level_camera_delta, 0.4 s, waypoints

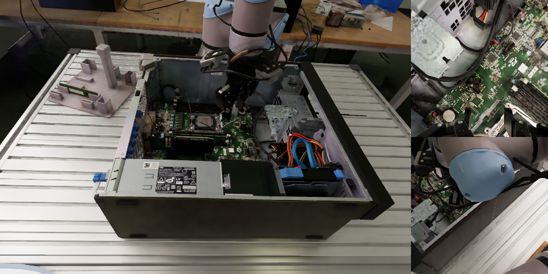R 107 422 488, 0 100 0, -75 0 -66, 48. Camera 496, 5 74 67, 100 -7 0

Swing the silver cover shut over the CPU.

R487498501500500500501
